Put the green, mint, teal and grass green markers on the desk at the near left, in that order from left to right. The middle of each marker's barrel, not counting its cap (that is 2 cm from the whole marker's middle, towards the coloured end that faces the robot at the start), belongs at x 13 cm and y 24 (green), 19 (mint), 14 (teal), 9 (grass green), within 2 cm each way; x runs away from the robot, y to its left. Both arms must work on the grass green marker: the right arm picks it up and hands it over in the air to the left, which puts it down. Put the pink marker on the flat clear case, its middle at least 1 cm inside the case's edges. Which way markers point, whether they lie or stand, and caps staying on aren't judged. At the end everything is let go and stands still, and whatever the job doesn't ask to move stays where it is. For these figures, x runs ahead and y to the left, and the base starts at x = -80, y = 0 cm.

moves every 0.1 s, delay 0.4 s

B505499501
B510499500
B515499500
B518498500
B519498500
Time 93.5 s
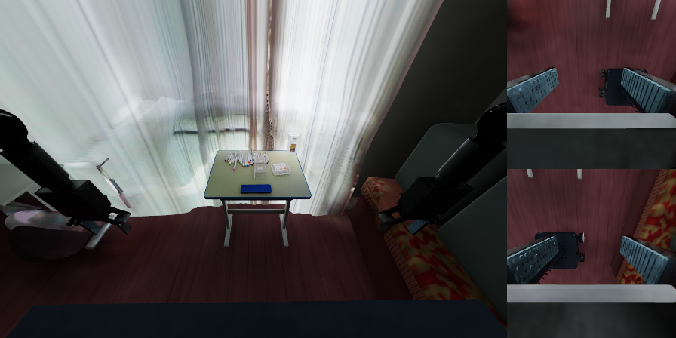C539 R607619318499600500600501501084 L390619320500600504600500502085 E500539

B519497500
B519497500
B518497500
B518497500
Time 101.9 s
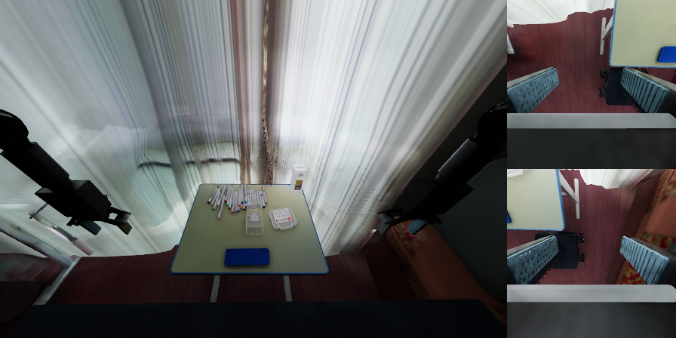C539 R608621317499600500600501501084 L392621320500600504600500502085 E500539

B519497500
B519497500
B518497500
B518497500
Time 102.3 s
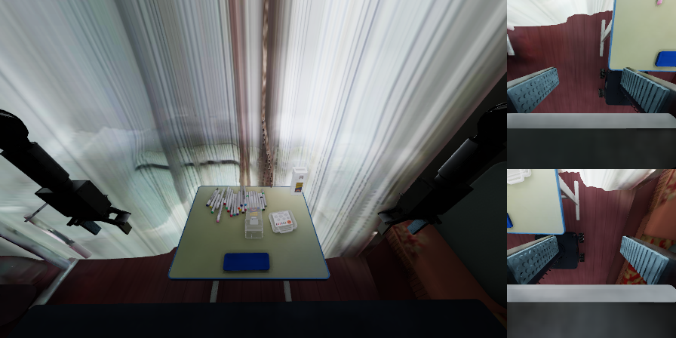C539 R607618318499600500600501502084 L391618319500600504600500502085 E500539

B518497500
B518497499
B519498499
B519498500
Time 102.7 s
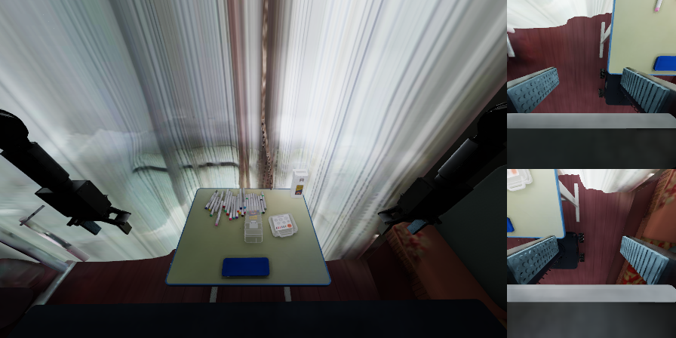C539 R605619321499600500600501501084 L388619322500600504600500502085 E500539

B519498500
B519497500
B518497500
B518497500
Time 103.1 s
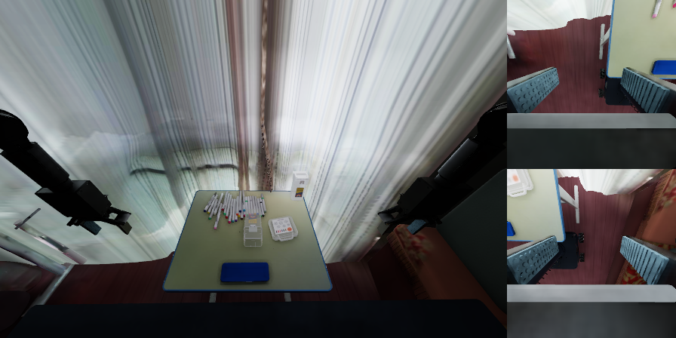C540 R608622319499600500600501503084 L391622317500600504600500504085 E500539

B518497499
B519497500
B519497500
B519497500
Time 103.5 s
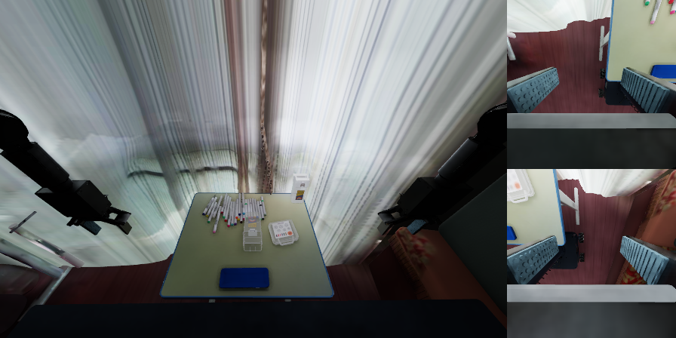C539 R606622319499600500600501502084 L389622319500600504600500503085 E500539

B518497500
B518497500
B518497500
B518497500
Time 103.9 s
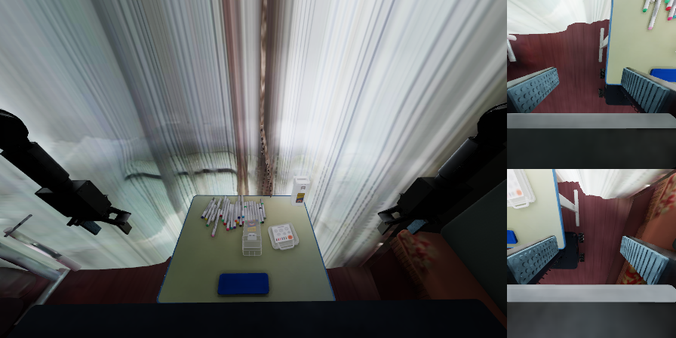C539 R607616317499600500600501501084 L390616319500600504600500502085 E500539

B519497499
B514498499
B509499500
hold
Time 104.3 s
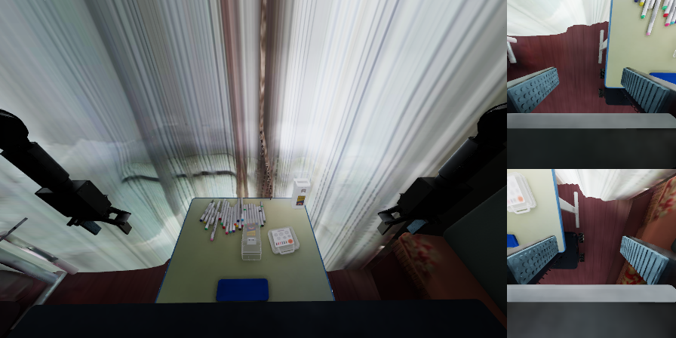C539 R608619316499600500600501500084 L391619319500600504600500501085 E500539

hold
hold
hold
L505504504
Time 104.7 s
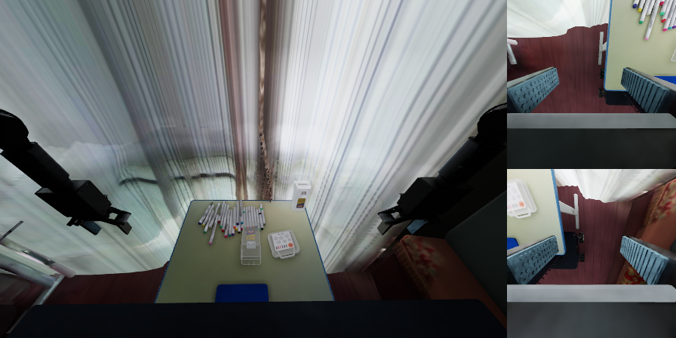C539 R607620317499600500600501501084 L390620319500600504600500502085 E500539

L510507508
L520514516499502500489
L530520524499503500489
L539525530499503500480
L544529535499504500490
L545530535499504500484
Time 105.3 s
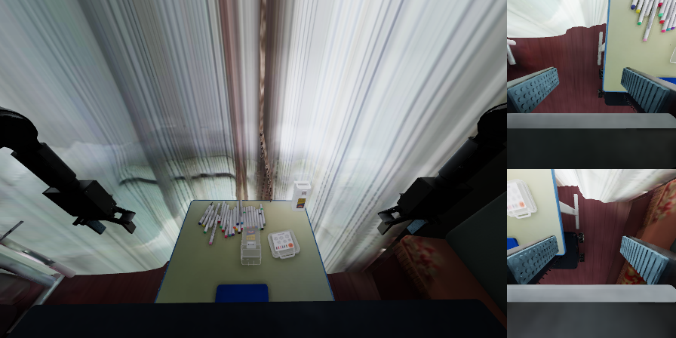C539 R607620317499600500600501501084 L392621320500600504600500502085 E500539

L545530535499504500490
L546531536498504501482
L547531535498504501490
L545533533499504500484
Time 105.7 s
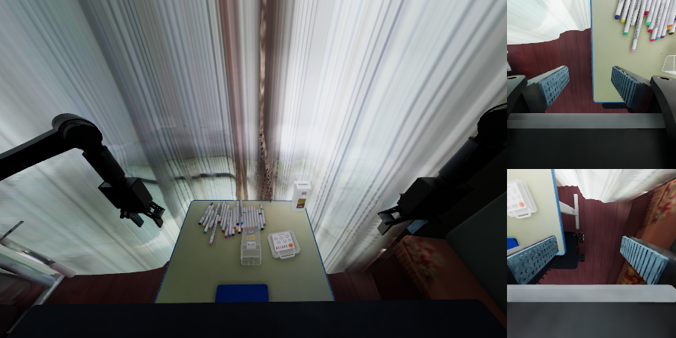C539 R607620317499600500600501501084 L409633335500600503600500497060 E500539

L541535531499503500492
L529539521499502500492
L519543511
L509532504
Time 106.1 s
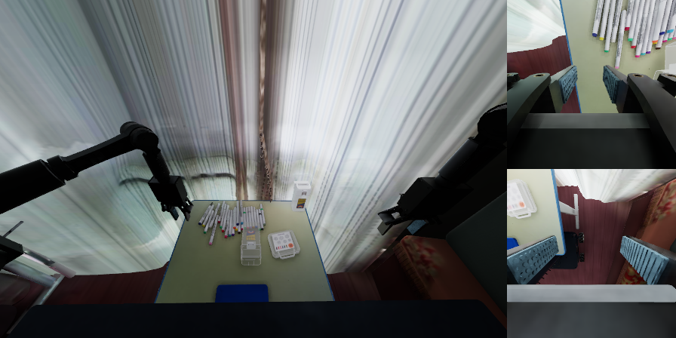C539 R607620317499600500600501501084 L428646351500600500600500492038 E500539

L503520500
L500510500
L500503500
hold
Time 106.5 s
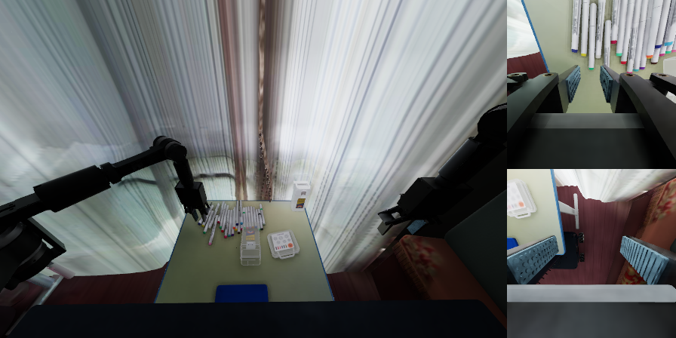C539 R607620317499600500600501501084 L439662359500600499600500490029 E500539

hold
L500506499
L500512499500501500500
L499524497500502500500
